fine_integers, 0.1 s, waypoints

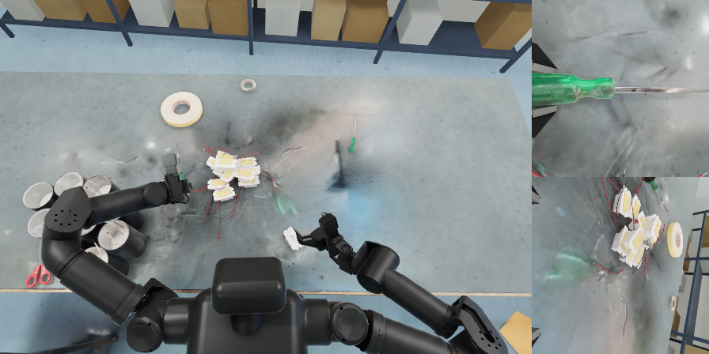R 315 -191 140, 70 46 -54, 54 -84 0, 107. L 481 298 46, 41 11 -91, 26 -97 0, 31. Camera 16 -32 1132, 43 -1 -90, 1 -100 1
31549,-19097,13952,-24394,-7210,-13276,10660,48102,29814,4650,-29891,-3920,-6619,3092

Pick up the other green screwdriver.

31526,-19039,13883,-24396,-7219,-13251,10626,48787,29944,2822,-29807,-4200,-6405,0
